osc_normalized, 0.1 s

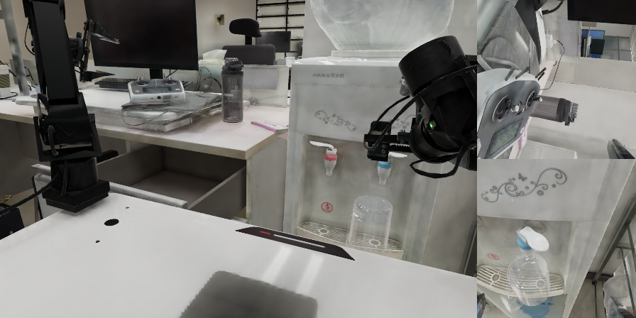R 249 -164 72, 87 9 -48, 11 -99 1, 87. L 435 639 201, 88 -40 -26, 24 -10 97, 87. Camera -304 -110 230, 86 40 -33, 42 -91 0

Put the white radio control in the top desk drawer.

[0.000, 0.000, 0.000, 0.000, 0.000, 0.000, -0.99, 0.016, 0.001, -0.001, -0.003, 0.001, -0.010, -1.00]
